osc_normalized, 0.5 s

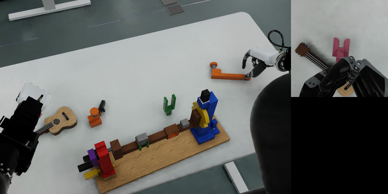R 563 -332 39, 18 65 -74, 97 -23 4, 31, tips -46 121 179, -51 175 197, -52 124 145, -72 130 134, -91 136 124. L 563 358 54, 6 8 -99, 90 -44 2, 14, tips 52 116 185, 55 168 196, 55 125 144, 76 130 135, 96 133 126. Camera -14 172 858, 56 -15 -82, -26 -97 0

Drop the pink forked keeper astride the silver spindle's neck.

[0.000, 0.000, 0.000, 0.000, 0.000, 0.000, 0.38, 0.000, 0.000, 0.000, 0.000, 0.000, 0.000, 0.000, 0.000, 0.000, 0.000, 0.000, 0.000, 0.000, 0.000, 0.000, -0.269, -0.276, 0.336, -0.483, 0.120, 0.187, 1.00, 0.000, 0.000, 0.000, 0.000, 0.000, 0.000, 0.000, 0.000, 0.000, 0.000, 0.000, 0.000, 0.000, 0.000, 0.000]
